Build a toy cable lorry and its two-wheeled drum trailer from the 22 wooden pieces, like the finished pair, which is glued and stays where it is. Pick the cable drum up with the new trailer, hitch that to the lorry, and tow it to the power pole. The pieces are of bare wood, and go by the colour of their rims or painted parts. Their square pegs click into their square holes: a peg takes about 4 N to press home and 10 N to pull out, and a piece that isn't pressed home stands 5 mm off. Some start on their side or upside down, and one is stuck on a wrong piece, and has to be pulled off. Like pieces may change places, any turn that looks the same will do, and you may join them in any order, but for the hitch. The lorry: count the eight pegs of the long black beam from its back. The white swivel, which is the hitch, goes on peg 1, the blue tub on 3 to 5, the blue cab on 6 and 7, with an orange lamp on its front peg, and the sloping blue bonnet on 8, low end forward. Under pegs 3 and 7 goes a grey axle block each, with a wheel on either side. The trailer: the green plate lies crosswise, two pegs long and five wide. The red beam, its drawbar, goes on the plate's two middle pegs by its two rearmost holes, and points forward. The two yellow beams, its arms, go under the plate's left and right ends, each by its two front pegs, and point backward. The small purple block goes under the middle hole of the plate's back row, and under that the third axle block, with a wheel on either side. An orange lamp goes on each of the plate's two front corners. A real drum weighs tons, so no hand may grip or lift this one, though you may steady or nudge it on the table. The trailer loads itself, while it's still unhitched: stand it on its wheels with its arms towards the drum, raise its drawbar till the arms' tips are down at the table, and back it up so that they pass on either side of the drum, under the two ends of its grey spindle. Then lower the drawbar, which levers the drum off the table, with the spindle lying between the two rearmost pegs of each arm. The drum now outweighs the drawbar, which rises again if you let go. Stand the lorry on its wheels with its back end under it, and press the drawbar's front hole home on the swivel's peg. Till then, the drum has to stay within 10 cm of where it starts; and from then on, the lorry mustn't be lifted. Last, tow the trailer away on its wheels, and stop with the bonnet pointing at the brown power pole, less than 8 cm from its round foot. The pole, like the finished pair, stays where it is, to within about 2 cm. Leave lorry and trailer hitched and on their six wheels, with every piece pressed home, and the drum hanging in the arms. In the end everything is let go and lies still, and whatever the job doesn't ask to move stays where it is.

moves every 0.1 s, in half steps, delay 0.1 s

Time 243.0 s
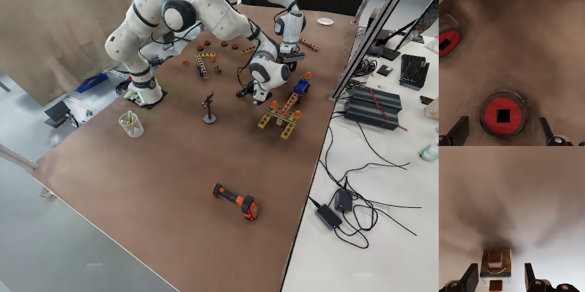C556 R527687475453573550427499432054e462570460 L600689512502598481402498479075e558590633

R498516517499504496500 L503514482
R498516517499504496500 L504510483
R502512514498504494500 L503508485
R502510512498504494500 L504506486
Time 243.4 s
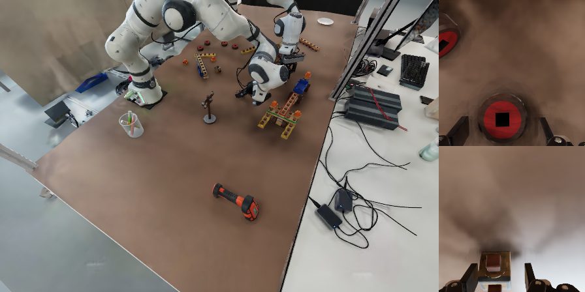C556 R526688476452573550427499432054e462570460 L600690511502598481402498479075e558592633

R503506510498504494500 L503506487
R505504509499504496500 L503506487
R505504509499504496500 L501506489
R505504509499504496500 L504506492
